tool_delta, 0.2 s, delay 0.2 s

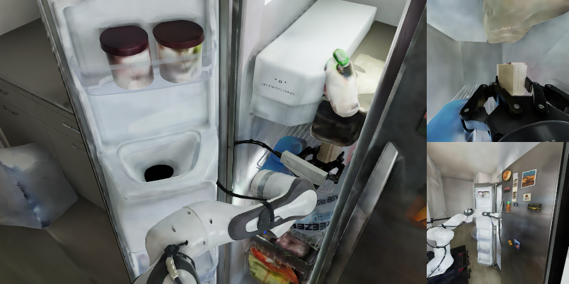R 366 778 798, 65 -17 74, 75 0 -66, 60. Camera 905, 0 68 73, 100 0 0

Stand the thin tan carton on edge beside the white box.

R471503504500495500463
